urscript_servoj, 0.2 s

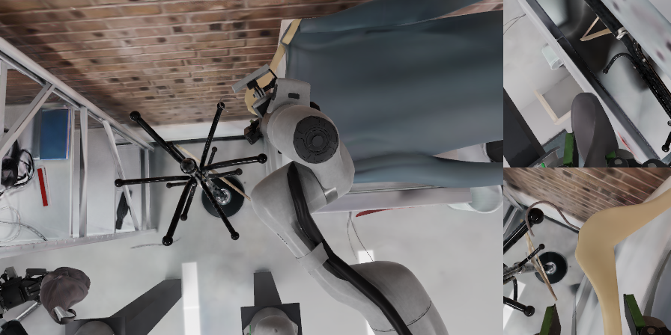R joints 90 -45 -69 -105 -43 112 -8, 622 -314 1620, 40 16 -90, 55 -83 9, 57. L joints 34 22 25 -151 -52 106 33, 233 406 1196, 29 -83 -47, 87 2 49, 23. Camera 380 -268 2419, 15 -1 -99, -7 -100 0
servoj([1.5701, -0.7805, -1.2074, -1.8321, -0.7419, 1.9580, -0.1384]) # right
rq_move(89) # right
servoj([0.5912, 0.3817, 0.4294, -2.6305, -0.9110, 1.8437, 0.5825]) # left
rq_move(187) # left

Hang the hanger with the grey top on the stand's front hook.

servoj([1.5456, -0.7925, -1.2226, -1.8546, -0.7214, 1.9810, -0.1330]) # right
rq_move(91) # right
servoj([0.6121, 0.4082, 0.4340, -2.5949, -0.9241, 1.8445, 0.6184]) # left
rq_move(255) # left
